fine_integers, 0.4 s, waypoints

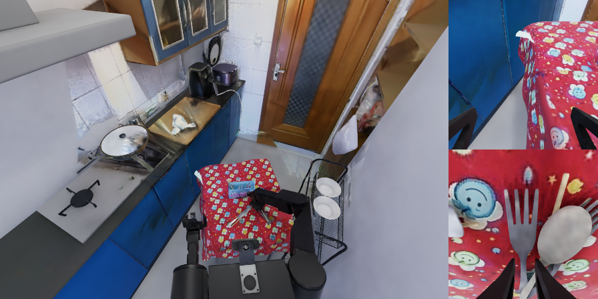R 484 -190 19, -20 -14 -97, 53 -85 1, 21. L 438 241 97, 92 2 -39, 2 -100 0, 99. Camera -116 79 1253, 70 -4 -71, -7 -100 -1
48419,-18959,1851,29246,8439,-3551,2075,43758,24060,9713,-26116,-199,-17226,9927

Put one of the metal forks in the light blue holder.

48166,-18716,1533,29117,8772,-3703,2168,43854,24078,10001,-26114,-205,-17238,9928
